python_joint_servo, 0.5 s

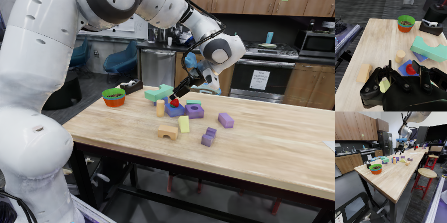R joints -4 30 -25 -92 45 84 36, 571 -76 123, -17 71 -69, 97 25 2, 66. Camera -141 -401 478, 78 38 -49, 45 -89 2
arm.servo_j([-0.062, 0.525, -0.431, -1.598, 0.789, 1.458, 0.621])
arm.gripper.move(0.066)

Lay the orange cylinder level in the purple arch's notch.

arm.servo_j([-0.027, 0.519, -0.420, -1.597, 0.776, 1.485, 0.663])
